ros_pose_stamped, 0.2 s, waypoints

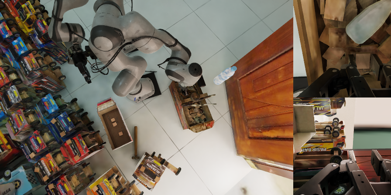R 233 144 318, -14 99 5, 1 -5 100, 29. L -302 316 145, 0 0 -100, 5 100 0, 28. Camera 13 528 1229, -7 -20 -98, -95 30 1
right_pose: {position: {x: 0.2325, y: 0.1442, z: 0.3182}, orientation: {x: 0.048, y: -0.688, z: -0.722, w: 0.055}}
right_gripper: {position: 0.0285}
left_pose: {position: {x: -0.3016, y: 0.3160, z: 0.1450}, orientation: {x: -0.024, y: -1.000, z: -0.002, w: 0.002}}
left_gripper: {position: 0.0282}

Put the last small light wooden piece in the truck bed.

right_pose: {position: {x: 0.2324, y: 0.1442, z: 0.3182}, orientation: {x: 0.047, y: -0.689, z: -0.721, w: 0.055}}
right_gripper: {position: 0.0290}
left_pose: {position: {x: -0.3021, y: 0.3152, z: 0.1443}, orientation: {x: -0.020, y: -1.000, z: -0.002, w: 0.002}}
left_gripper: {position: 0.0001}
